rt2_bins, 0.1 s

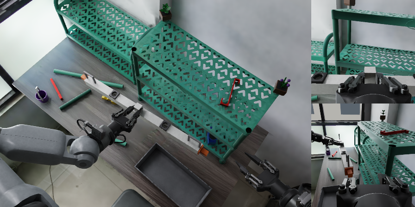R 526 -118 381, 25 90 -37, 97 -25 5, 45. L 478 298 314, 94 2 -34, 5 -100 8, 26. Camera 155 -40 1320, 34 27 -90, 62 -79 0

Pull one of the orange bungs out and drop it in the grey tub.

0 128 133 124 128 128 131 129 125 133 124 127 130 130 255
